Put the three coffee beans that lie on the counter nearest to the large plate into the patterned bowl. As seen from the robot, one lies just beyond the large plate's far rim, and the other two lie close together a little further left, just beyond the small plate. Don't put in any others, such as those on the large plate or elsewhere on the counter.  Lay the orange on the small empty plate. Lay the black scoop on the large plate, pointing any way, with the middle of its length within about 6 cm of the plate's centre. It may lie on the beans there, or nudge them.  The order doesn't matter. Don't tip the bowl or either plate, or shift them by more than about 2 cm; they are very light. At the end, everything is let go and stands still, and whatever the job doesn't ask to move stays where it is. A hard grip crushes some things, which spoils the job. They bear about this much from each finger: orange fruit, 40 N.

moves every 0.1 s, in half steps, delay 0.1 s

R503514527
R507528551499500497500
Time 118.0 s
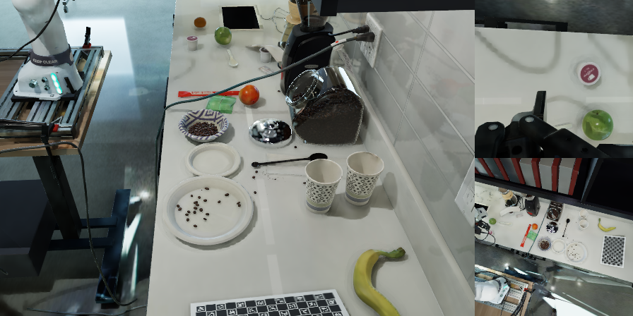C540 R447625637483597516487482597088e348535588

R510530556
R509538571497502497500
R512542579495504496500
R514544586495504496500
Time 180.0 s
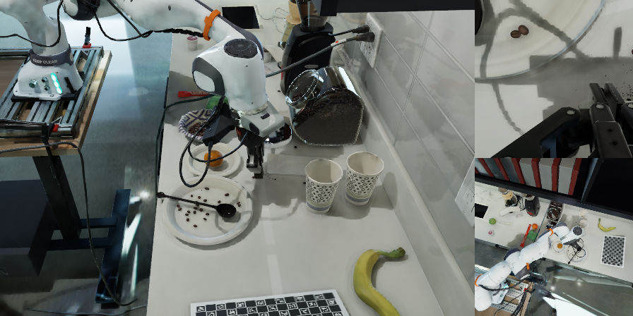C540 R511691459513599499517499599007e412603536

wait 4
R486486521
R474468542499500502493
R460462564
R450458582501500504493
R441464589502500507493
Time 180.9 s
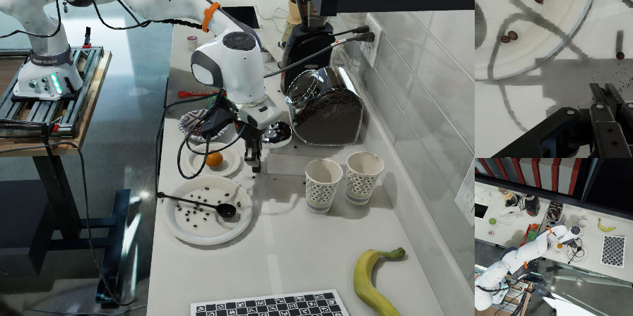C540 R510689463513599498517500599007e412596539

R433476593502500507493
R433488593500500506493
R434496591500500506493
R436498590
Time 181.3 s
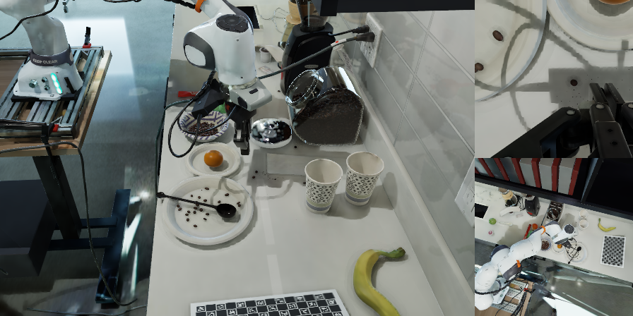C540 R501684477508600500517499599007e409578547

R439496589499500504493
R442494585499500504493
R444492586498500506493
R446490585
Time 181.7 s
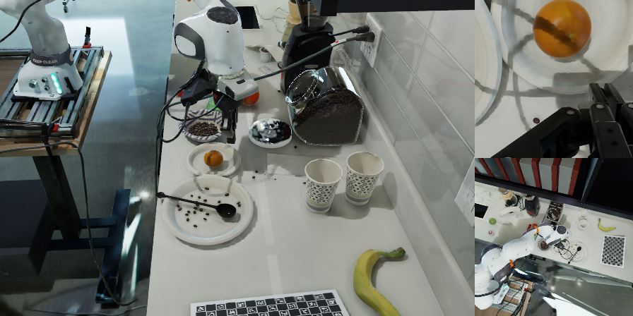C540 R493685488504600500517499598007e405568553

R450490582497498503493
R450492580
R452492581497498501493
R453492579497500501493
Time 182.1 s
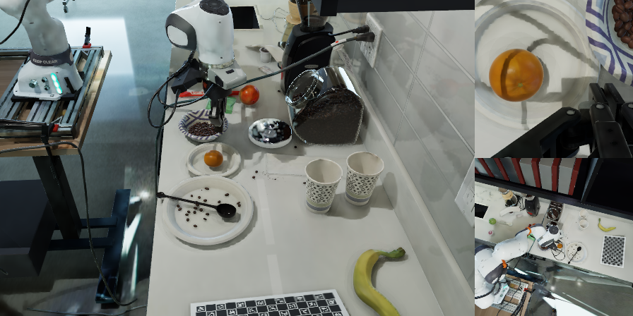C540 R484686503500600501517499599007e400559560

R461504569
R471514558
R480520544
R489520532
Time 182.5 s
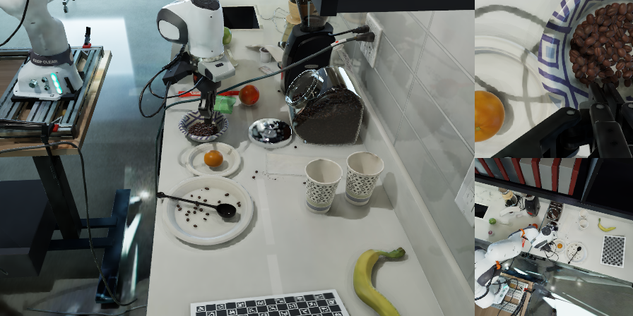C540 R476688514498600501517499598007e396554565

R498512518
R507510511
R513508505
R516508502
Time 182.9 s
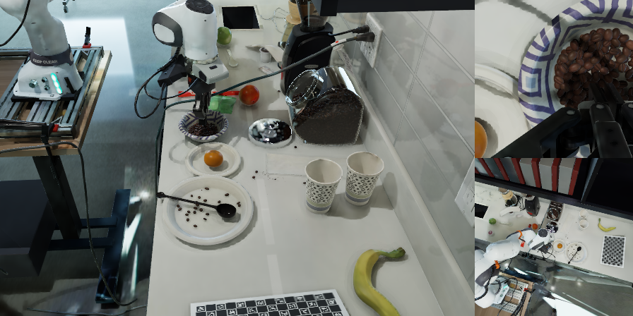C540 R472692518497600501517499598007e396553566

R518508502
R520510503
R522512504
R525512502
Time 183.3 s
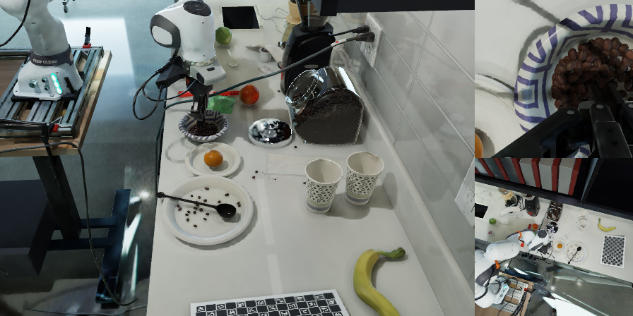C540 R471694519497600501517500598007e396553566

R527508501
R530506498
R531504496
R531502496
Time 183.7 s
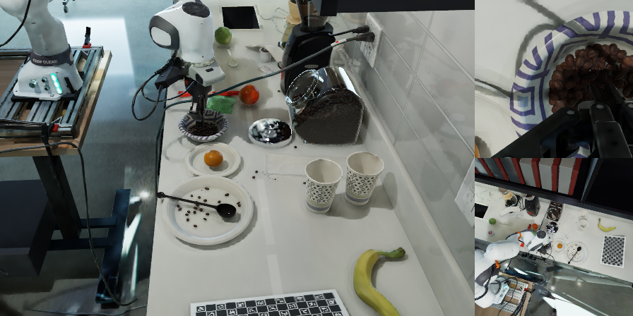C540 R470695520497600500517500599007e396553567

R531502496499500496514
R531502496499500496513
R529502496499500496513
R525504494
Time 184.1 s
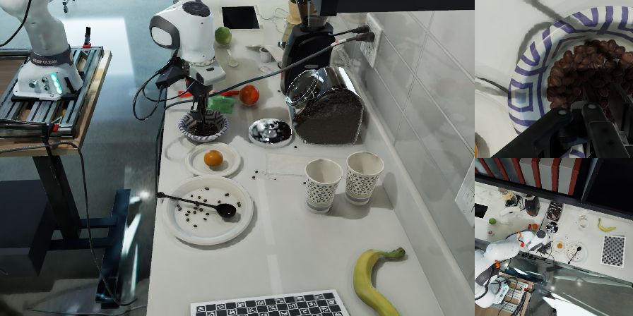C540 R471695520498600500517500599019e396553567

R517504493
R510504495
R504502495
hold
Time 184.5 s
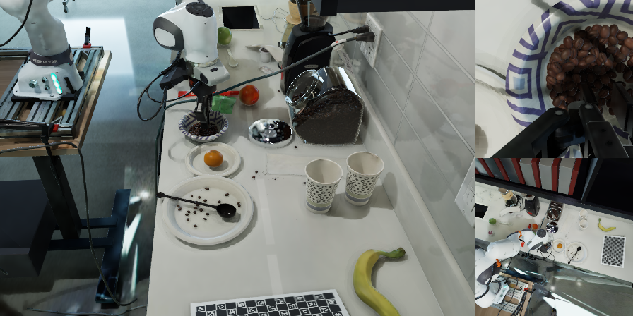C540 R474695520499600499517501599020e397554566

hold
R497498501
R497498503
R497498503
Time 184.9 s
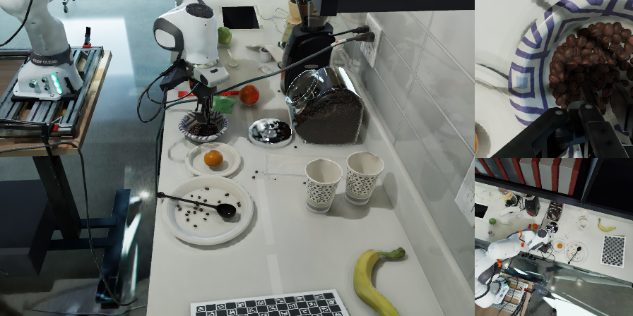C540 R474695519499600500518500598020e398555566

R497498503
R497498503
R497498503
R497498501
R497498501
R496498501
R496498501
R496498501
R496498501
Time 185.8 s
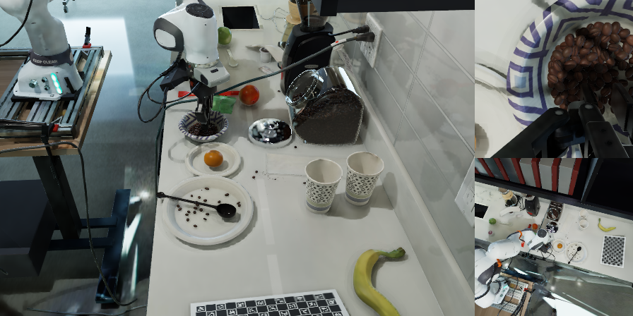C540 R474695519500600500517500599020e398555566

R497498501
R497498503
R497498503
R505468493
R512436483500498500500
R530426462500484500500
R544426441499468502500
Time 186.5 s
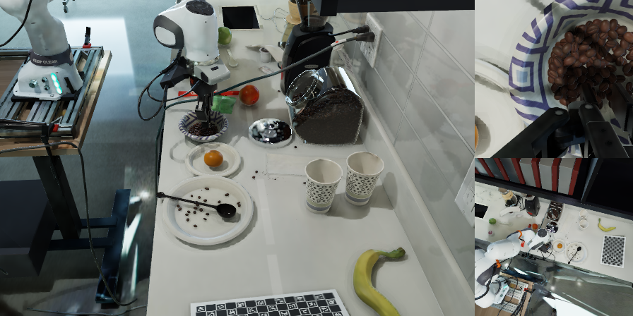C540 R475692519500600501516499599020e397554566

R539450444497470501500
R542478441497464503500
R545500440497458503500
R552512438496450505500
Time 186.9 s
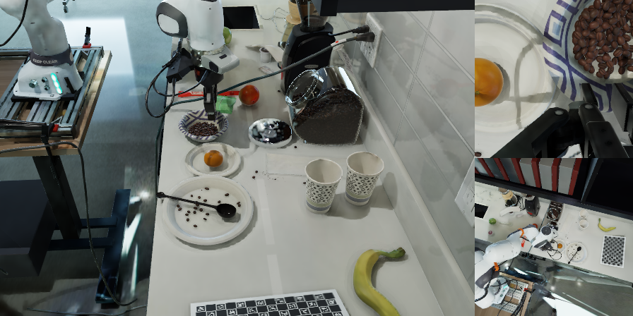C540 R480682512501600501500499600020e395553564

R558520433496448505500
R560522432496446505500
R560522432497446503500
R560522432497446503500
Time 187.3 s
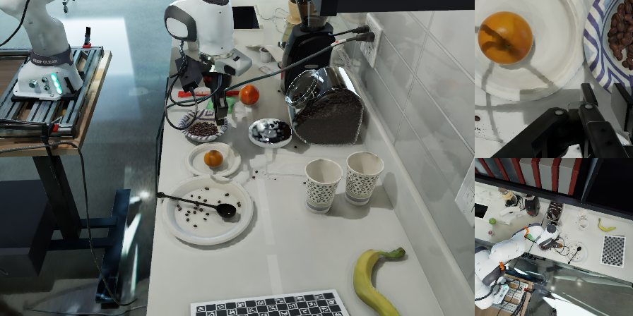C540 R486682504501600501474499597020e398557560

R560520434497446503500
R560520432497446503500
R562520433497446503500
R565522430497446503500
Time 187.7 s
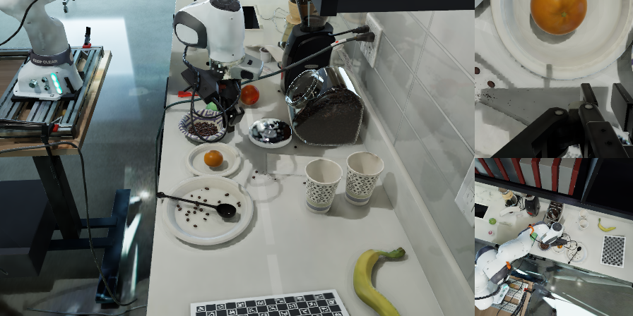C540 R492682496501600501449499586020e402564554

R567522426495446502500
R569530425495450502500
R566536428497456503500
R561540435497464503500
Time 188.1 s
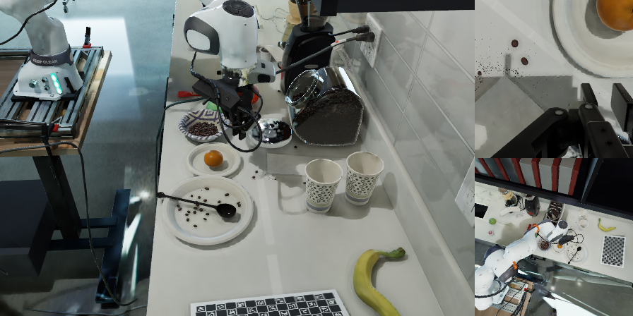C540 R499682488501600501428500569020e406572548

R550538448497474503500
R543540456495484502500
R536540464495490502500
R532538469495494502500
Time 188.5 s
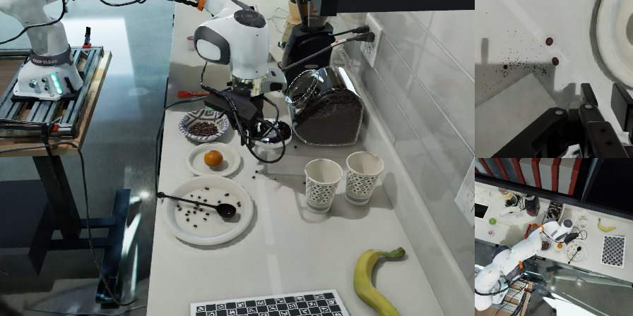C540 R505685481501600501420500559020e409582544

R529536472
R526534473
R524532475
R521532476
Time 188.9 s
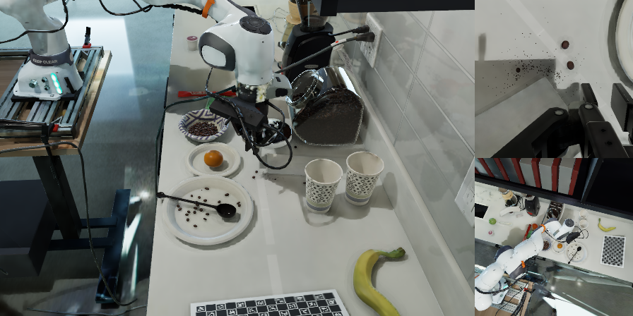C540 R507687479501600501419500558020e411588542

R521532478
R517528483
R514526486
R510522489
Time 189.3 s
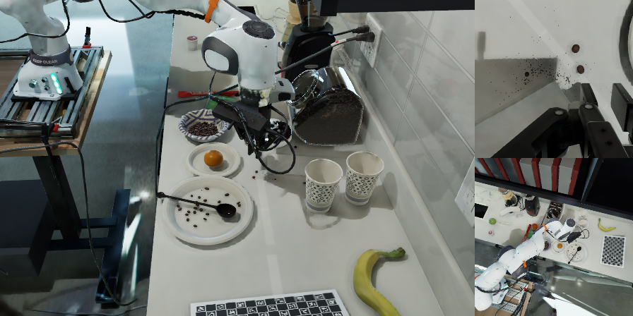C540 R509689477501600501419500558020e412592541

R510520491
R507520492
R507520492
R506518494
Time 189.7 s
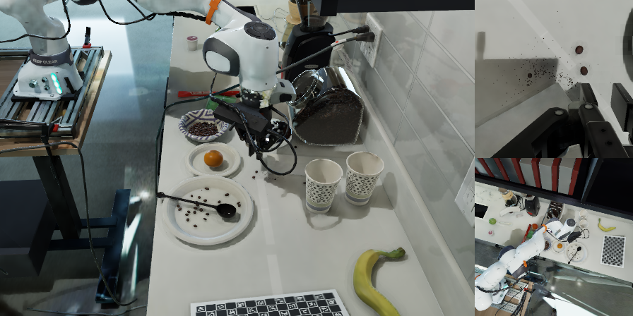C540 R509689476500600501418500558020e413594541

R506512496
R503506497
hold
R502496501
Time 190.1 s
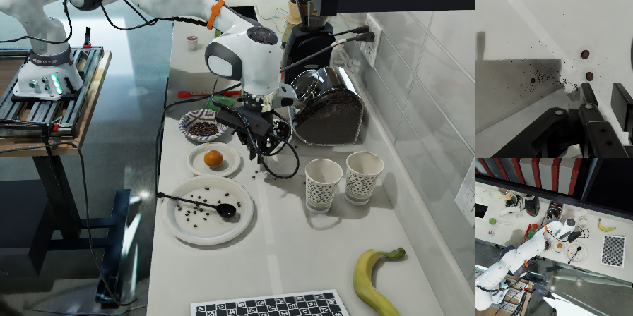C540 R510692476500600499418500557020e414597541

R499494502
R499496502
hold
R497500503
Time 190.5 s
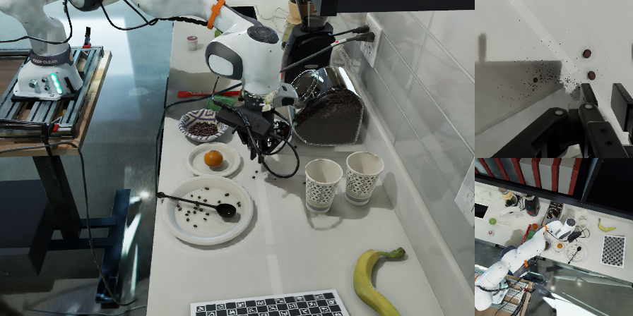C540 R510691475500600499418500558020e414597541

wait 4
R497510503
R497520503
R497526501
R500532500
R503532499
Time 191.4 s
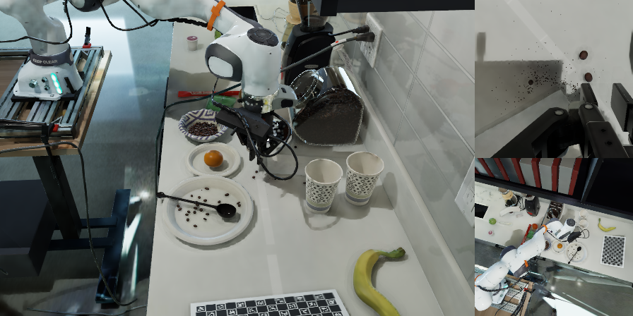C540 R510693476499600500418499558020e414597541

R506532496
R508530494
R511528493
R512520491
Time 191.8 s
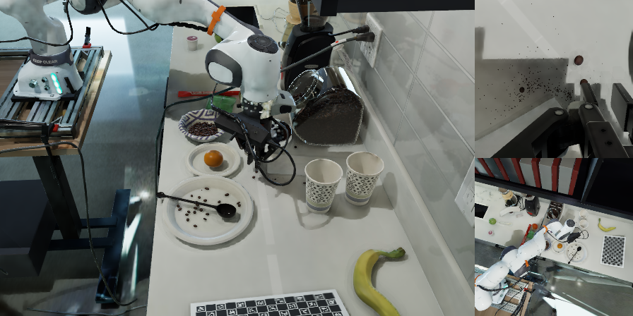C540 R508697477497600501418497558020e414599540

R514518490498500495500
R514518490498500495500
R514518490498500495500
R515520488496500494500
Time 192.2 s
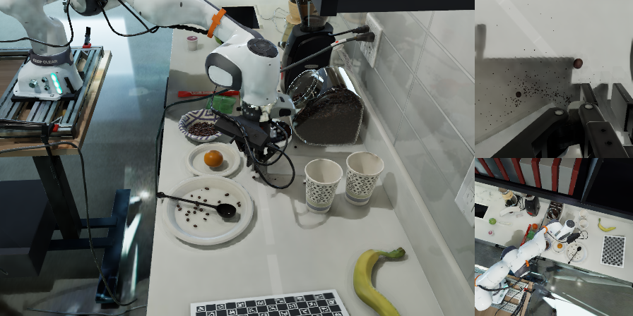C540 R508699477497600501418497558020e414600540

R517518489496500494500
R517518489496500494500
R517514489496500494500
R517510489496500494500
